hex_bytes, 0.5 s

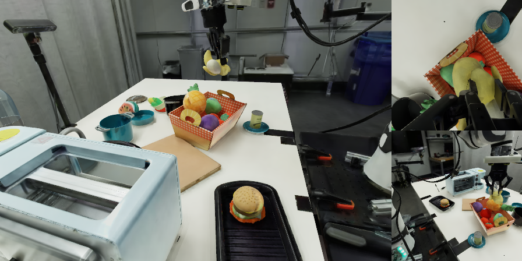R 82 164 772, 20 97 12, 31 6 -95, 27. Camera 431, -2 49 87, 100 4 0

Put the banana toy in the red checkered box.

7A08D5ADF80580C7CAFF9
